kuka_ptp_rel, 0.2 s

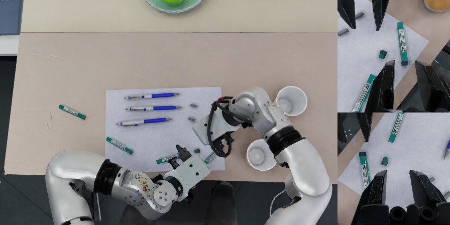R joints -71 -51 69 23 30 -18 80, 253 -65 55, -35 52 -78, 82 58 2, 27. L joints -69 38 -81 -42 -106 27 68, 180 -52 52, 42 -52 -75, -77 -63 0, 23. Camera 164 -25 864, 18 5 -98, 3 -100 -5

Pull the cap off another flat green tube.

R: PTP_REL {A1 -0.39, A2 -0.43, A3 1.38, A4 -0.08, A5 0.78, A6 -0.49, A7 -0.55}
R: GRIP(27.5)
L: PTP_REL {A1 2.27, A2 -4.11, A3 -0.44, A4 1.55, A5 0.65, A6 -2.17, A7 5.54}
L: GRIP(24.0)
